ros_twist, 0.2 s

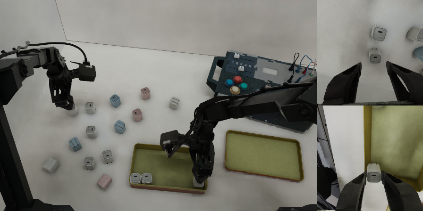R 176 -70 59, -40 4 -92, 91 -7 -40, 29. L 428 345 65, -1 1 -100, -98 -22 1, 53. Camera -110 44 820, 57 0 -82, 0 -100 0

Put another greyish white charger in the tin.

right_twist: {linear: {x: 0.001, y: 0.000, z: -0.040}, angular: {x: 0.00, y: 0.00, z: 0.00}}
right_gripper: {position: 0.015}
left_twist: {linear: {x: 0.000, y: 0.000, z: 0.000}, angular: {x: 0.00, y: 0.00, z: 0.00}}
left_gripper: {position: 0.052}
